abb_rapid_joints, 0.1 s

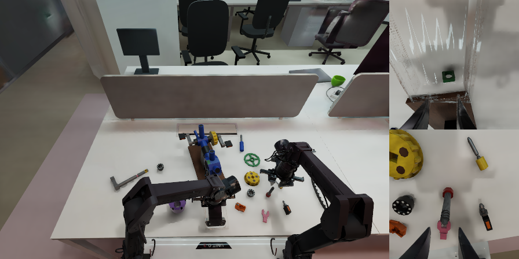R joints 4 86 70 -74 -1 18, 254 -287 113, -5 2 -100, -26 -97 -1, 29. L joints -64 105 78 -54 -15 115, 204 -4 69, 25 -1 -97, -3 100 -2, 27. Camera -120 72 890, 67 0 -74, -1 -100 0
T_ROB_R: MoveAbsJ [4.3,86.3,70.2,-74.1,-0.8,17.9], vmax, fine, tool0;
T_ROB_R: g_MoveTo 29.2;
T_ROB_L: MoveAbsJ [-63.8,104.5,77.9,-54.0,-15.4,115.1], vmax, fine, tool0;
T_ROB_L: g_MoveTo 26.7;

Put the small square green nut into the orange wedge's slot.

T_ROB_R: g_MoveTo 29.9;
T_ROB_L: MoveAbsJ [-63.7,104.4,77.5,-54.1,-15.1,115.2], vmax, fine, tool0;
T_ROB_L: g_MoveTo 26.2;
